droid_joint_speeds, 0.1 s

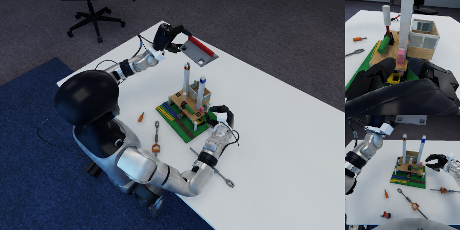R joints -28 -41 14 8 25 25 12, 372 -124 101, 8 96 -26, 100 -6 8, 19, tips -12 71 128, -12 98 125, -49 43 59. L joints -65 38 -40 20 11 -1 40, 427 48 328, 69 -71 -15, 11 -10 99, 37, tips 9 59 127, 10 105 134, 46 40 57. Camera -106 -358 794, 43 39 -81, 67 -74 0

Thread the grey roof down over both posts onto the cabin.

[0.00, 0.00, 0.00, 0.00, 0.00, 0.00, 0.00, 0.75, 0.000, 0.000, 0.000, 0.000, 0.000, 0.000, 0.000, 0.000, 0.000, 0.03, -0.17, -0.01, 0.09, 0.01, -0.03, 0.15, 1.00, 0.000, 0.000, 0.000, 0.000, 0.000, 0.000, 0.000, 0.000, 0.000]
